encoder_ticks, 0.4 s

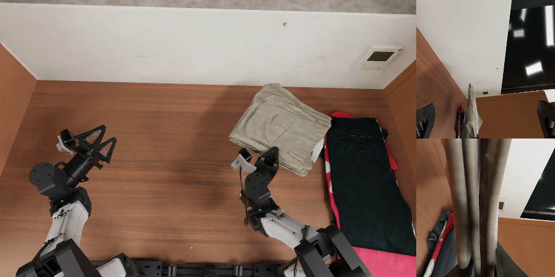R joints 29 90 26 55 57 -85, 368 -203 175, 88 -48 -8, 9 0 100, 13. L joints 32 83 35 49 64 -86, 369 304 260, 85 -53 3, -7 -5 100, 91. Camera 69 15 904, 42 -1 -91, 2 -100 2
2379,3072,2340,2679,2702,1075,13,2414,2991,2448,2605,2778,1066,91

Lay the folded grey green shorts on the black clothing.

2293,3036,2316,2694,2797,1066,0,2418,3005,2420,2595,2751,1049,91
